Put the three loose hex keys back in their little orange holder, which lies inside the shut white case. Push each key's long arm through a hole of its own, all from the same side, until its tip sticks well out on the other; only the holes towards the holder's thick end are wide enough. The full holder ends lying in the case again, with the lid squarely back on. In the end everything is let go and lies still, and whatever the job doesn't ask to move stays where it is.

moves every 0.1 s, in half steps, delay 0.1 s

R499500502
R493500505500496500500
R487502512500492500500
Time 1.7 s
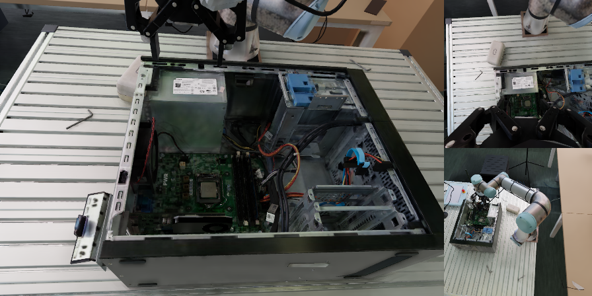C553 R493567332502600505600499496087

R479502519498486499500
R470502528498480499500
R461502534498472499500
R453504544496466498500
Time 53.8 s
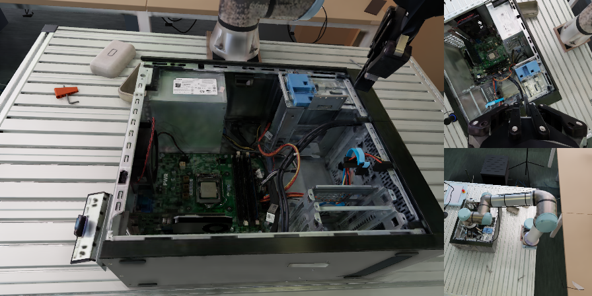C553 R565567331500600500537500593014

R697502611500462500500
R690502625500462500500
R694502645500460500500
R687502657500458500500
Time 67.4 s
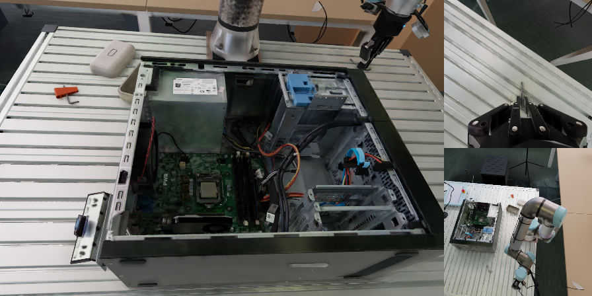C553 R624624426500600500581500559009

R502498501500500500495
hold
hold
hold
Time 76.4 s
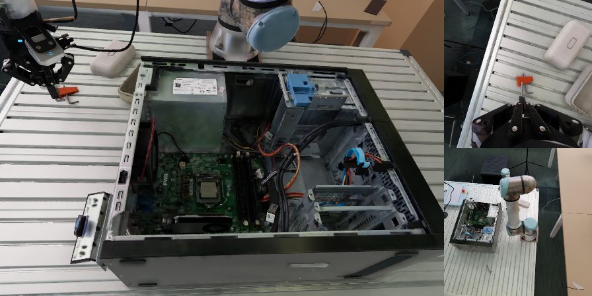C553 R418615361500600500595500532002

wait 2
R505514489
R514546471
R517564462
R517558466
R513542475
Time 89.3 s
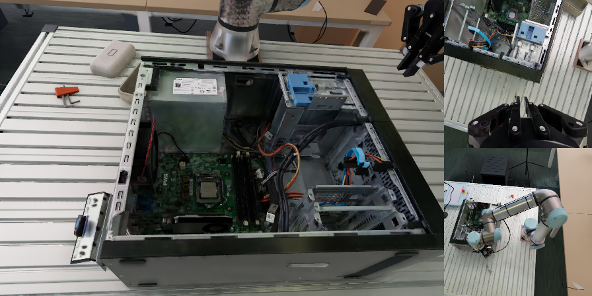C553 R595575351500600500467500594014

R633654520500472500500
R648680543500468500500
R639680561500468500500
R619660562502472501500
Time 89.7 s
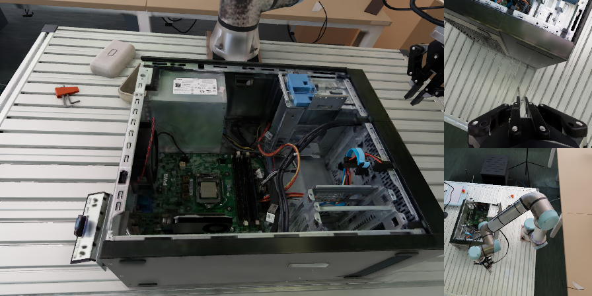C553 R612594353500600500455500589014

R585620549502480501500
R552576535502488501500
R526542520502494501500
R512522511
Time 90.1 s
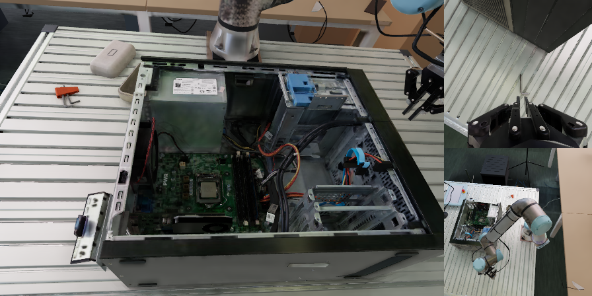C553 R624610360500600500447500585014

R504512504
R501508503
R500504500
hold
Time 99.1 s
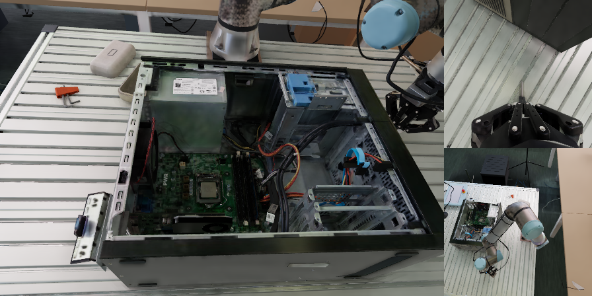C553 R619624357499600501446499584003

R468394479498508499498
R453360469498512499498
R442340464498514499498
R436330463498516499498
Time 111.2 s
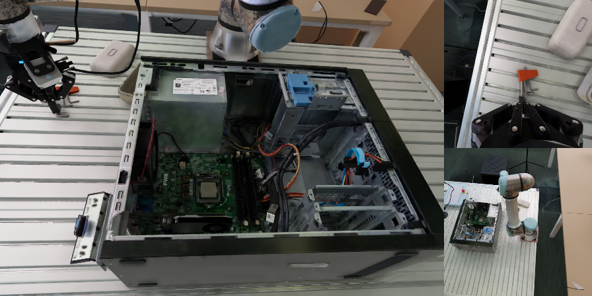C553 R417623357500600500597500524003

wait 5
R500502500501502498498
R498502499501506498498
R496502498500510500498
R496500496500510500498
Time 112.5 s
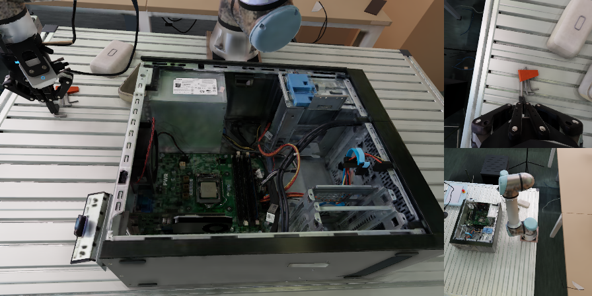C553 R416623357500600500598500520003

R497500505
hold
hold
hold
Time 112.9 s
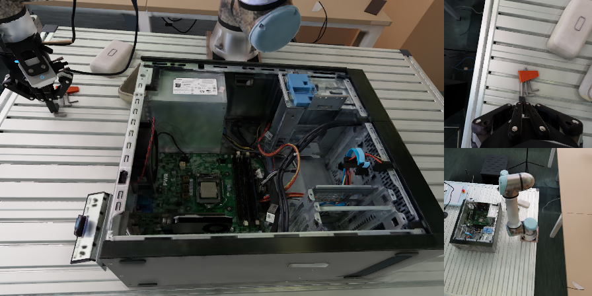C553 R416623358500600500598500519003

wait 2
R498500513500492500498
R496500538500480500498
R494498551500474500498
R493498546499478502498
R495498533499484502498
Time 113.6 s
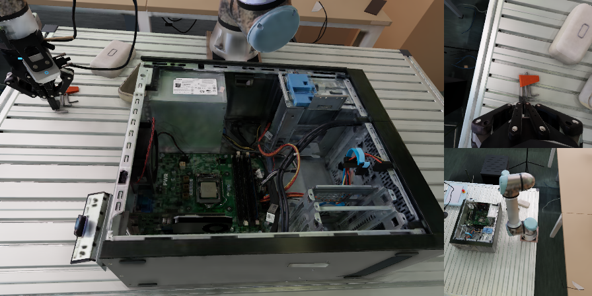C553 R415623361501600500597499525003

R497498519499492502498
R498498508
R498498504
hold
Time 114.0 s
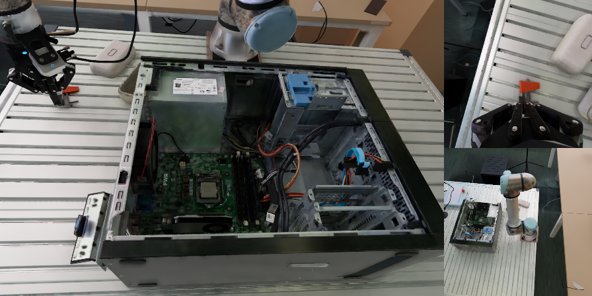C553 R415623365500600500595500530003

hold
hold
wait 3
R501500498501500498514
hold
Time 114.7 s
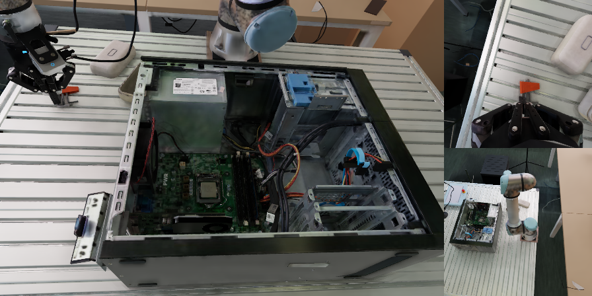C553 R415623365500600500595500530003

hold
hold
R500500500500500500496
R502502501500500500490
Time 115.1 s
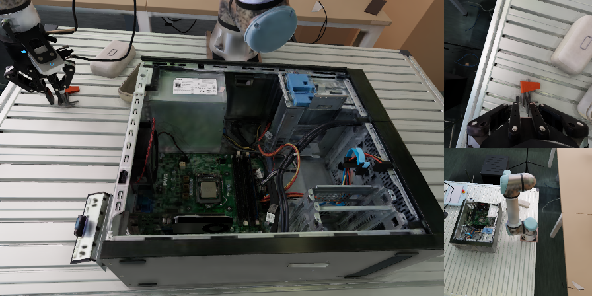C553 R415623365500600500595500530017

R502502501500500500490
R502502501500500500490
hold
hold
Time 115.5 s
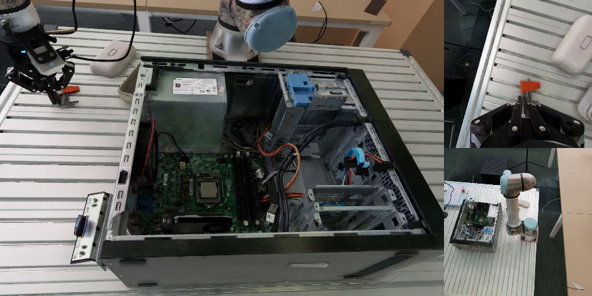C553 R415623364500600500595500530006

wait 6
R497498501
R496498500
R496486500
R496474500
R508430515500486500540
R520388532499472502540
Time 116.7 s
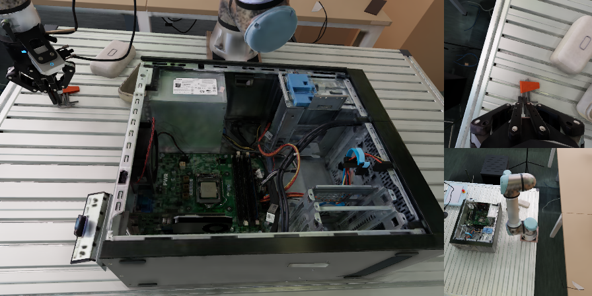C553 R415621365501600500595499531006

R520398532499426502540
R516422526499384502540
R512454517500348500540
R506476510500326500540
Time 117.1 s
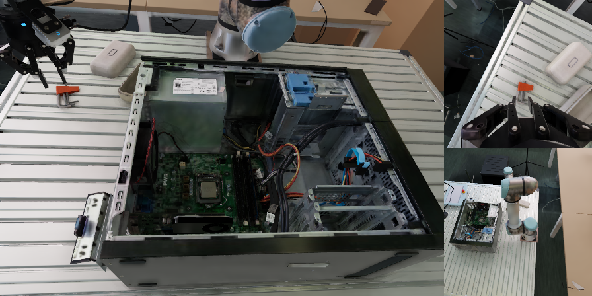C553 R417611368500600500584500554040

R503488504500316500540
R501494503500308500540
R502496501500348500534
R500496500500390500520
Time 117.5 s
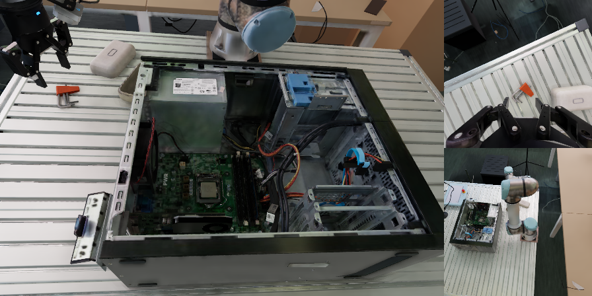C553 R418609369501600500530500595074

R500496500499430502506
R498496499499462502500
R498498499499482502500
R498498499499492502500
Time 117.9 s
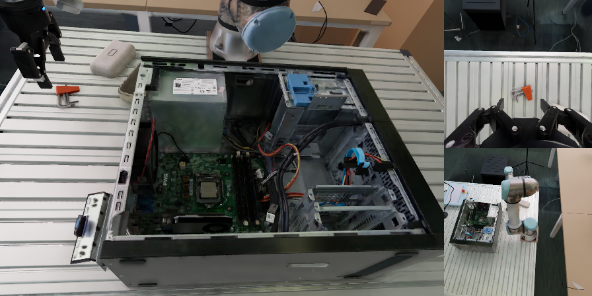C553 R418609369500600500493500600087

R499522502500488500500
R503564508500478500500
R505586512500472500500
R505578512500478500500
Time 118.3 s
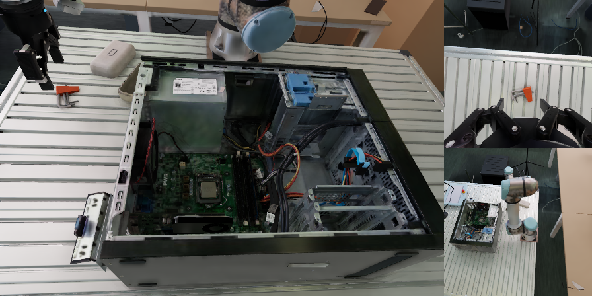C553 R418611369500600500487500599087

R505556507500484500500
R504534504500492500500
R504518502
R502510501
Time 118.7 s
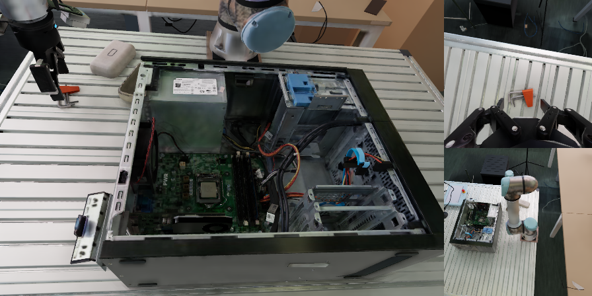C553 R418619370500600500479500598087

R500506500
hold
hold
hold
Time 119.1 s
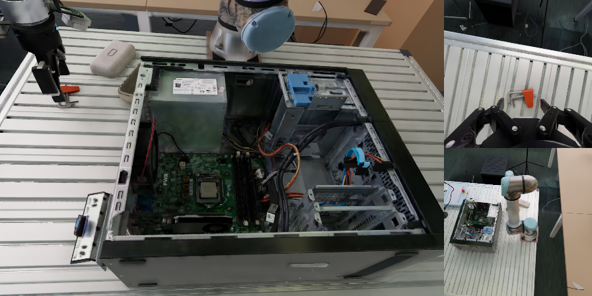C553 R418620370500600500479500598087

hold
hold
hold
R499512502
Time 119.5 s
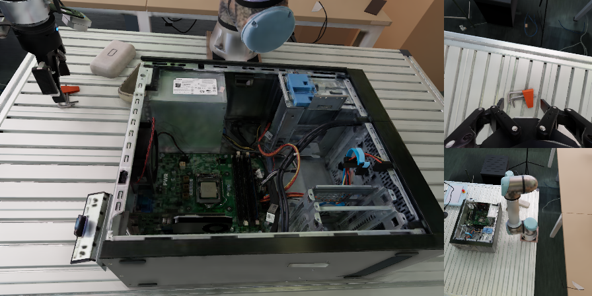C553 R418620370500600500479500598087

R503540504500496500500
R504554504500494500500
R507550504500494500500
R505536503
R504520502
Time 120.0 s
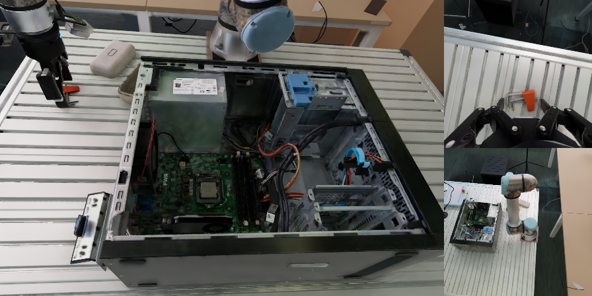C553 R418625370500600500478500598087

R502510501
R502506501
R502504501
hold
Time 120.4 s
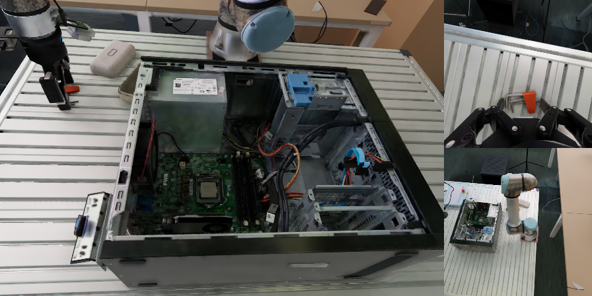C553 R419626370500600500477500597087

hold
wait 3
R493498514
R483498543
R478498556
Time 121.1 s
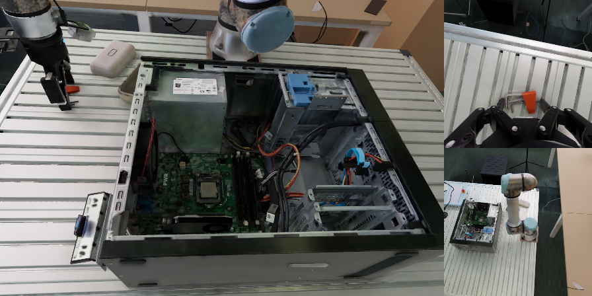C553 R419627371500600500477500597087

R481498551
R485498535
R490498520
R496498509
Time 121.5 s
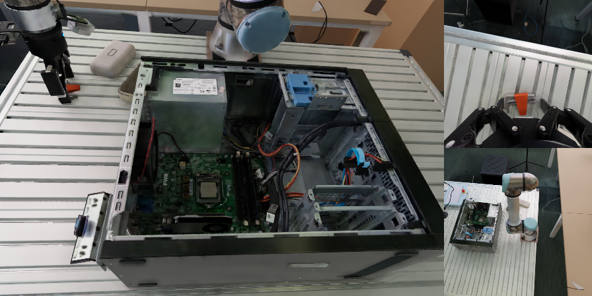C553 R416627377500600500477500597087

R497498505
R499498502
hold
hold
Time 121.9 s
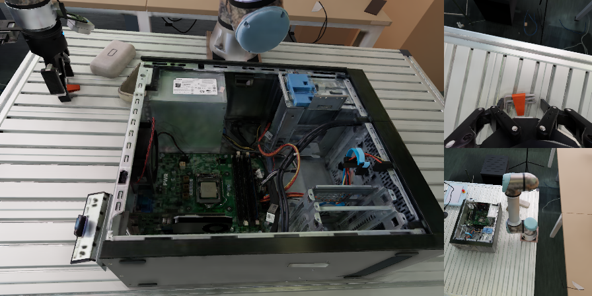C553 R416627378500600500477500597087

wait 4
R508494493500502500500
R516490486500504500500
R524484479500506500500
R530482475499508497500
R529484479499508497500
R522490484501506498500
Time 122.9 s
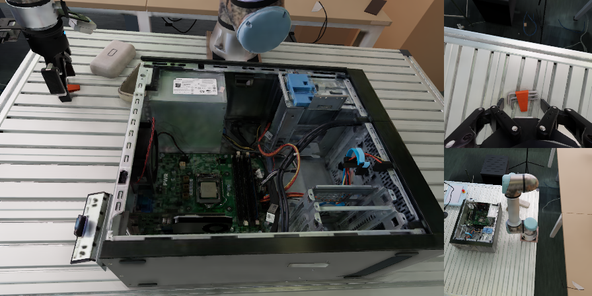C553 R418625376500600500479500598087

R514494489
R508498493500502500460
R504498497500500500460
R503500499500500500460
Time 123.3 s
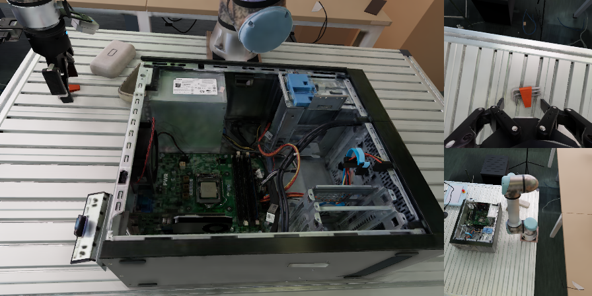C553 R420624374500600500481500598087

hold
R502500501500500500460
R500500500500500500460
R500500500500500500464
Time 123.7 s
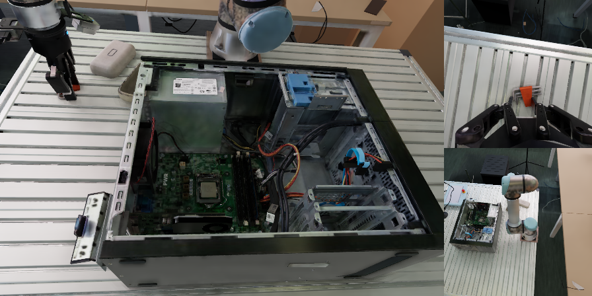C553 R421624374500600500481500598047

R500500500500500500464
R500500500500500500472
R500500500500500500481
R500500500500500500481
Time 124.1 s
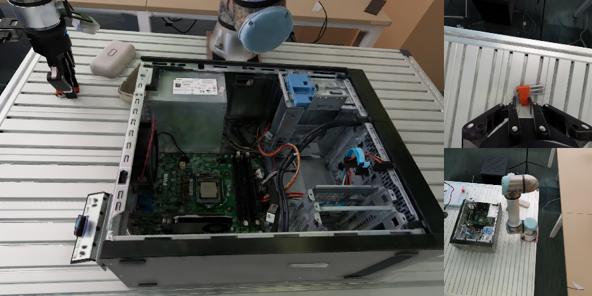C553 R421624374500600500481500598031

R500500500500500500481
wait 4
R481482515500496500490
R464464531500490500490
R483420529500504500490
R509380522500520500490
R521394513500522500490
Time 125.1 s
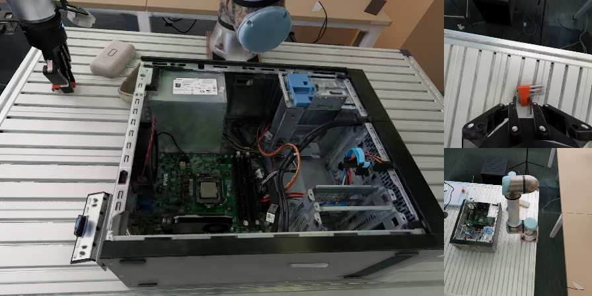C553 R419620376500600500480500598030

R521420506500520500490
R514452503500512500490
R506476501502506501490
R502488501
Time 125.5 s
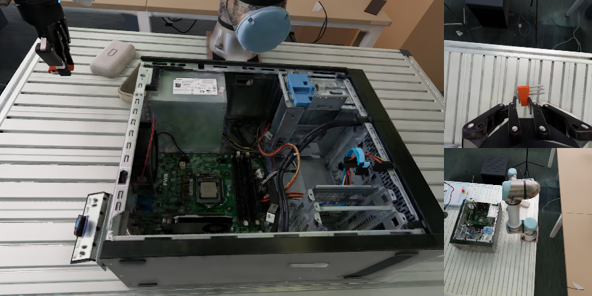C553 R421609377500600500488500599030

R500494500
hold
hold
hold
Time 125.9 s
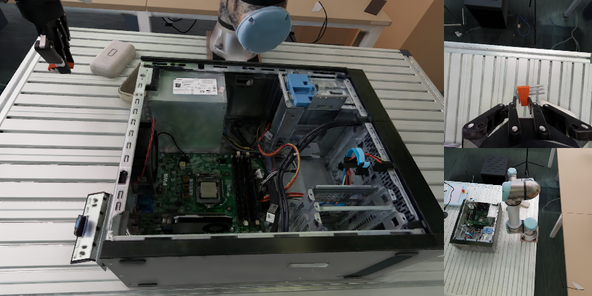C553 R421608377500600501489499599030

R509500500499504502490
R535502497497512501490
R572502494498524499490
R616506491498538499490
R655512491498552499490
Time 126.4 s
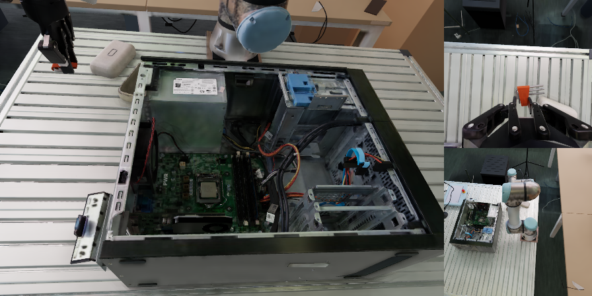C553 R425608377500600501493499600030

R680518494498560499490
R692526501498564499490
R686530504500564500490
R666532508500556500490
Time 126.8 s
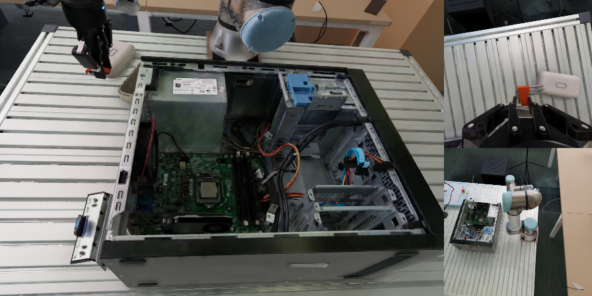C553 R445609376500600500517500599030

R628528508500544500490
R586522507500530500490
R551514506500518500490
R528508503500508500490
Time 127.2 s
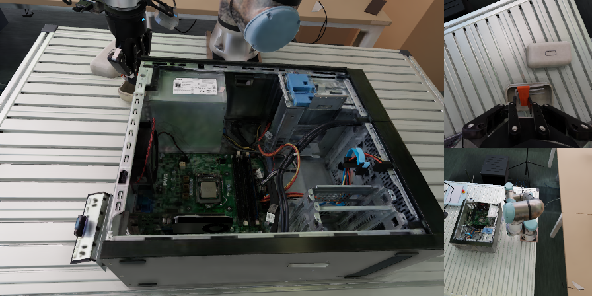C553 R461612377500600500536500593030

R513506502
R506504501
R504504502
hold
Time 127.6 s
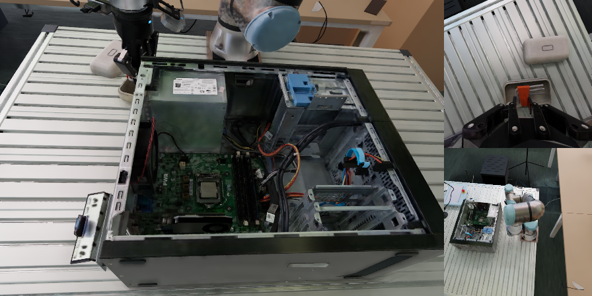C553 R463613377500600500538500592030

hold
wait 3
R498518499
R498552499
R500570500500498500490
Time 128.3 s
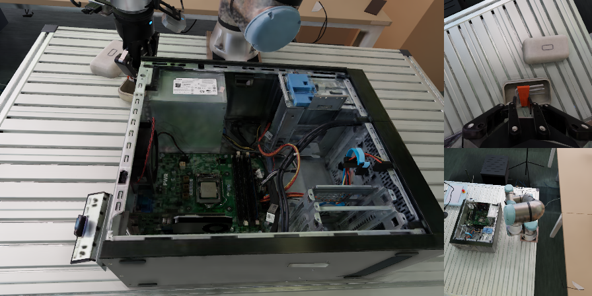C553 R463614378500600500538500592030

R502562501
R502544501
R503526499
R503514499
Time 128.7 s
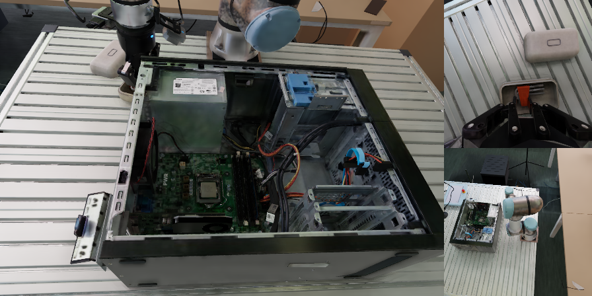C553 R463621378499600500537500593030

R503506499
R503504499
hold
hold
